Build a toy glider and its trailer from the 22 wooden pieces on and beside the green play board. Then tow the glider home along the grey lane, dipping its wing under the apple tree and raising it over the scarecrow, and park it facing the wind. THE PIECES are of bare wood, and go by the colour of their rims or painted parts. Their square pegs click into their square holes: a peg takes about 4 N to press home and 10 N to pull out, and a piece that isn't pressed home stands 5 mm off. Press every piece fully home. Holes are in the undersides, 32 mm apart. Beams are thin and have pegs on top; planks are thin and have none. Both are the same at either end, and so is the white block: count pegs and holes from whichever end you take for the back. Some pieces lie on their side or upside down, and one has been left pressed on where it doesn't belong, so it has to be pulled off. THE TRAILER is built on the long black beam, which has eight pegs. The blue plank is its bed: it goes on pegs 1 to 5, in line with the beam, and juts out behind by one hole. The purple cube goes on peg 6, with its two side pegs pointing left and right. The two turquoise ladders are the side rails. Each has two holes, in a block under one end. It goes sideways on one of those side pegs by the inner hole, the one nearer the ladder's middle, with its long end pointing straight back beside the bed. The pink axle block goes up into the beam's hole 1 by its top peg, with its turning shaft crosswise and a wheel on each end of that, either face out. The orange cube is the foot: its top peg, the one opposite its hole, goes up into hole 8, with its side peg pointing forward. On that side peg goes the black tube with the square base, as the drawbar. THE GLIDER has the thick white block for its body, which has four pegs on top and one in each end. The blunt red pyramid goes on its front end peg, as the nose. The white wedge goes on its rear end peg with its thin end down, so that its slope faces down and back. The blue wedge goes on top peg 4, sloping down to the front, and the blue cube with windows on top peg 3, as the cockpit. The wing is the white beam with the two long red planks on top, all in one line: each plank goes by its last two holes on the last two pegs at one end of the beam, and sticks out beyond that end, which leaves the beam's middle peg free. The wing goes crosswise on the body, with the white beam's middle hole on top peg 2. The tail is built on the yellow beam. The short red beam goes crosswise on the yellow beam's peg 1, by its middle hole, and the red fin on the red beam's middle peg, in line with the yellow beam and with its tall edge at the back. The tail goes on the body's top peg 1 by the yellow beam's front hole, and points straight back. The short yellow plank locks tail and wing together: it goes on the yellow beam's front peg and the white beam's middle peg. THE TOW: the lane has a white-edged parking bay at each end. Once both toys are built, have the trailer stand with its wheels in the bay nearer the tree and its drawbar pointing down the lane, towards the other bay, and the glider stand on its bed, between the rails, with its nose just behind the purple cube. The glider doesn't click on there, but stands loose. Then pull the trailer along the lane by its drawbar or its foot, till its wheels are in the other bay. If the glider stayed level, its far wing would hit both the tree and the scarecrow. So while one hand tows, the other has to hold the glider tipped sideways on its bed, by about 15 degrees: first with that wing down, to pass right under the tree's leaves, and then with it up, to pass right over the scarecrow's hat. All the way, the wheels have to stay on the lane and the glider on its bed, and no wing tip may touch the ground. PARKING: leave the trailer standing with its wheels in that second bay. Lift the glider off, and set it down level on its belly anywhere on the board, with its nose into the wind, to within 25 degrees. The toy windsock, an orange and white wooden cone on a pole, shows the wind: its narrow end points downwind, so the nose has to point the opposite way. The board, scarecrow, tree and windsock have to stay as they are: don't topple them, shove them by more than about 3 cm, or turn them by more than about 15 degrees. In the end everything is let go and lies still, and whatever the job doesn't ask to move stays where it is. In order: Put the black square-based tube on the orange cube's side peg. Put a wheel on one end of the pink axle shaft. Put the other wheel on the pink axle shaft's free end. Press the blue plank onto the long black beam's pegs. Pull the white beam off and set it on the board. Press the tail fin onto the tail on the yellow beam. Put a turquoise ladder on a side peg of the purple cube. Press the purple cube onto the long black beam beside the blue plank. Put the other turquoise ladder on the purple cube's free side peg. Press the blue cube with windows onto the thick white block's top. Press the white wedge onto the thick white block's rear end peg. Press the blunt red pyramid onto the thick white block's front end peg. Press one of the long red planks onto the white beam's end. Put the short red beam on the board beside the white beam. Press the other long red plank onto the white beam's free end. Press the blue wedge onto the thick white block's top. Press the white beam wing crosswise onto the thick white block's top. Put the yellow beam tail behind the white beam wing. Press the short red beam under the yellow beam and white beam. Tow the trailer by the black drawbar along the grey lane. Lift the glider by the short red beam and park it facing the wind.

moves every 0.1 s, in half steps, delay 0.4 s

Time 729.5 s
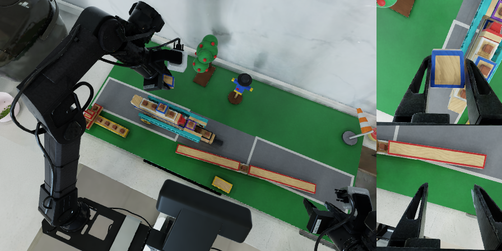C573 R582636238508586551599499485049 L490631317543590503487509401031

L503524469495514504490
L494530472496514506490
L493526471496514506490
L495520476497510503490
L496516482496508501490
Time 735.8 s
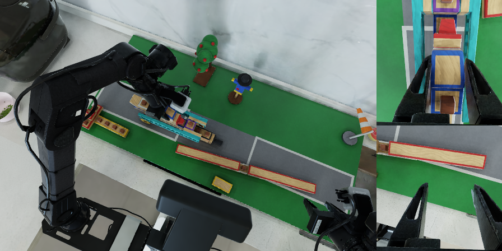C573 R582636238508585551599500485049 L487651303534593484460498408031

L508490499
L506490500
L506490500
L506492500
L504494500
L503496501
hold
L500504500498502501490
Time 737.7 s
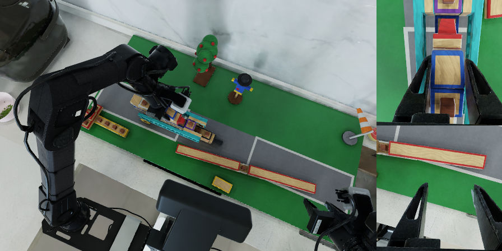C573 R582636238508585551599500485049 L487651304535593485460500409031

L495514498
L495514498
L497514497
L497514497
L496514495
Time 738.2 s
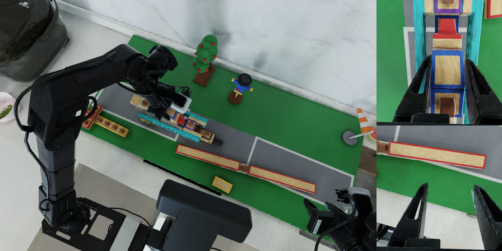C573 R582636238508585551599500485049 L487651304534593485460500409031

L496514495
L496514495
L496514495
L494518496496500506490
L492522496496500506490
L492524496496500506490
L492526496496500508490
L492528496495498508490
L492530496495498508490
L492530496495500508490
L492528496495500508490
L492528496495500508490
L492530496495500508490
L492528496495500508490
L492528496495500508490
L492528496495500508490
L492530496495500508490
L492528496495500508490
L492528496495500508490
L492530496495500508490
L492530496495500508490
L492528496495500508490
L497512499499500503490
L504496500501500497490
L504498500501500497519
L504498500500500500519
L502498499500500500516
L500494500
L498490501
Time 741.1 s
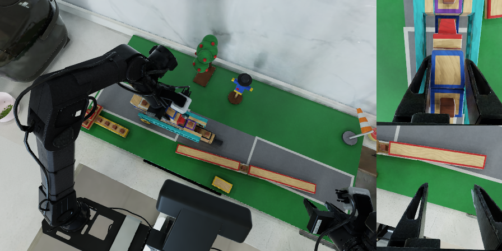C573 R582636238508585551599500485049 L488652304535593485460500408040

L498490501
L500492500
L489470504
L478448510
L498428501502498495500
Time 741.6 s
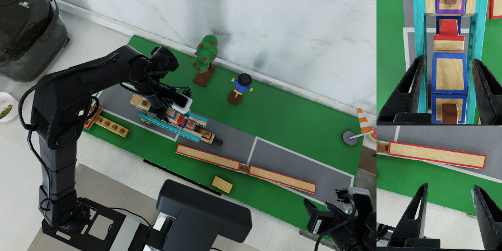C573 R582636238508585551599500485049 L488653304534593484460499408049

L518424487503496490500
L539438468501498487500
L550452458501498485500
L553460454499498485500
L535476468499500492500
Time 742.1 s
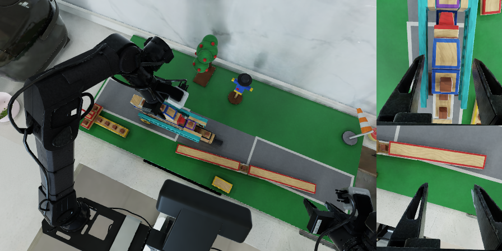C573 R582636238508585551599500485049 L486641304536592486462500407049

L539488466498500490500
L550496458497498486500
L559498446496500484500
L535500463498500490500
L532514467499500492500
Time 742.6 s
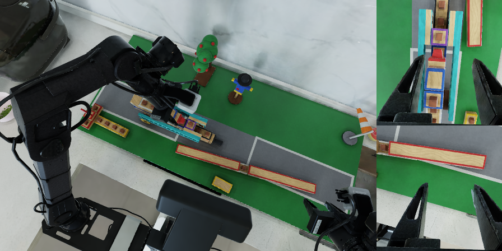C573 R582636238508585551599500485049 L497633296546588486466503406049

L543524460496498489500
L550532451493502488500
L544542453494502489505
L543550456494500489505
L541554457492500490500
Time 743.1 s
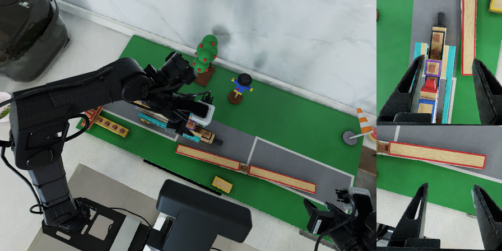C573 R582636238508585551599500485049 L509634286556582487469505405049

L538558460493502492500
L537560463493502492500
L537564463493500492500
L522544473
L518542474495502498500
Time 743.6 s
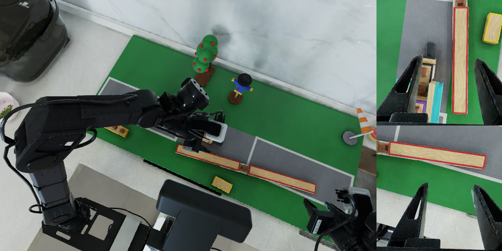C573 R582636238508585551599500485049 L520644278565574484471504404053

L524542478496502495500
L526542478496502495500
L519544476
L513528482497502499500
L512520487
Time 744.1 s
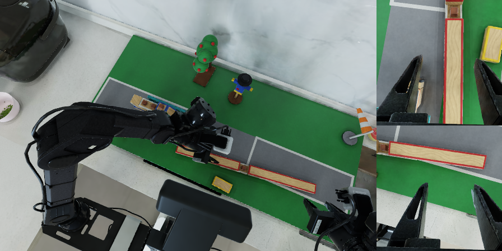C573 R582636238508585551599500485049 L528656272570569481472503404053

L510518488497500499500
L510516488
L507518489
L507518489497502499500
L509514490
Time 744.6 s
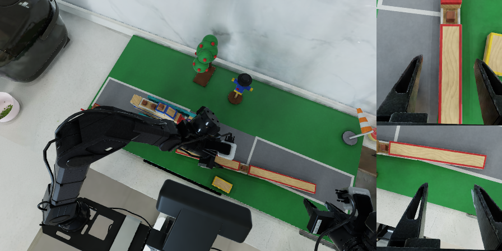C573 R582636238508585551599500485049 L531662270570568480472501404053

L507516489
L505512490
L504506492
L502504495
L500502496
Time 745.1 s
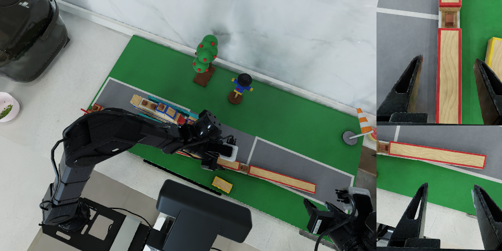C573 R582636238508585551599500485049 L533665268571568479471501404053

L500502496
L500500496
L500500496
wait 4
L509512496
L521522494
L528532489
L531532491
L528524494
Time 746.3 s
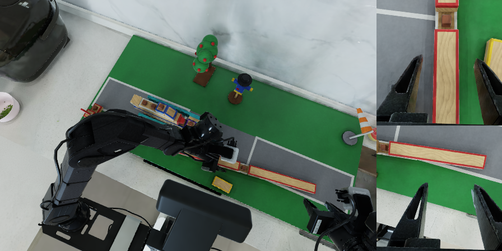C573 R582636238508585551599500485049 L534667266571568478471500404053

L524518495
L517508500
L511502500
L505500502501500497460
L505498502501500497460
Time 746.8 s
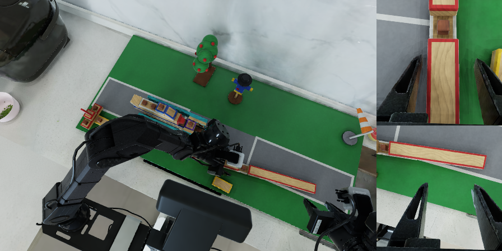C573 R582636238508585551599500485049 L539674264570568478470499405053

L503498503502500499461
L501500502500500500469
L503498501500500500469
L501498504500500500469
L498470507500498500490
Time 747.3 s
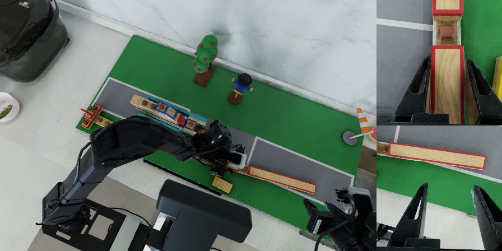C573 R582636238508585551599500485049 L540674264571567478471500404031

L495442510502494499490
L486410526501488497490
L485384540502482493490
L482376554504476492490
L477380558502476495490
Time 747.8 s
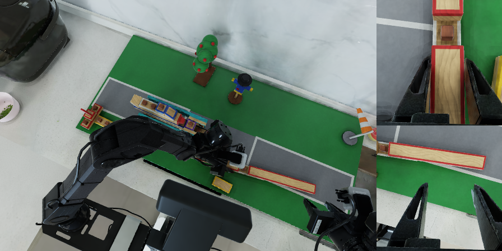C573 R582636238508585551599500485049 L538671265569570480473498404031

L471388560502474495490
L470388562502472495490
L463390567502468495490
L459392567502466495490
L450396566505464496490
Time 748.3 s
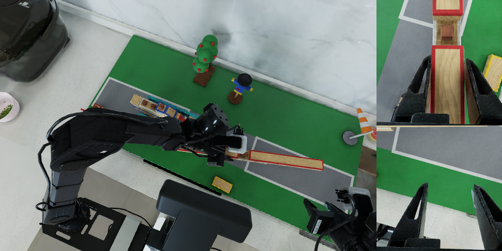C573 R582636238508585551599500485049 L534648274572569492489499401031

L445400565505462496490
L440410563502462495490
L437418560502460495490
L436438552503462497490
L437450543503466497490
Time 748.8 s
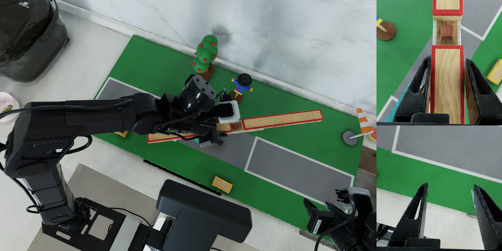C573 R582636238508585551599500485049 L521623290570569517522501403031

L453468528503474497490
L448480526503474497490
L435488526501468497490
L448488522502474499490
L449494517504476499490
